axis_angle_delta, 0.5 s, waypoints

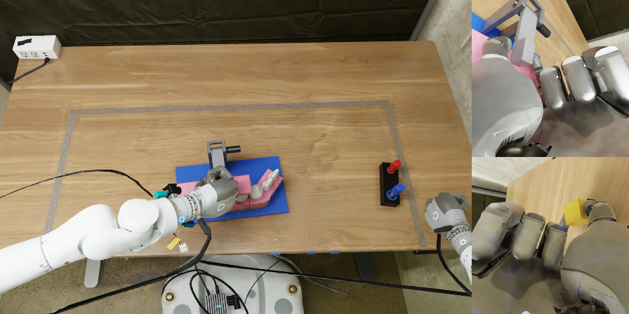R 376 -596 52, 39 -77 -50, -89 -45 0, 21, tips -62 -149 226, -59 -181 227, -31 -146 129, -10 -149 126, 9 -156 117. L 456 31 168, 87 6 -49, 8 -100 1, 34, tips -52 143 219, -51 187 220, -20 149 122, 1 151 118, 20 157 110. Camera 107 0 1036, 42 -2 -91, -6 -100 0

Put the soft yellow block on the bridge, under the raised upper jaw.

right position: 0.1 0.1 0.1; rotation: 0.75 -0.40 0.53 0.4; gripper: 0.0; thumb: 0.0 0.0 0.0; index: 0.0 0.1 0.0; ring: 0.0 0.0 0.0
left position: 0.0 -0.1 0.1; rotation: -0.46 0.62 -0.64 0.2; gripper: 0.0; thumb: 0.5 0.9 -0.3; index: 0.3 -0.9 -0.2
